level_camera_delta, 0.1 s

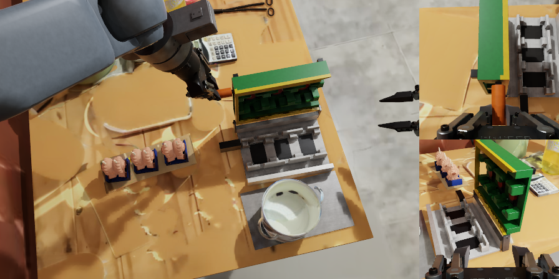R 294 738 324, -84 52 16, 19 0 98, 52. L -35 700 359, 34 94 5, 16 0 -99, 17. Camera 868, -7 93 35, 100 7 0

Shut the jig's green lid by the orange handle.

R500500500500500500501 L506500472500501501483
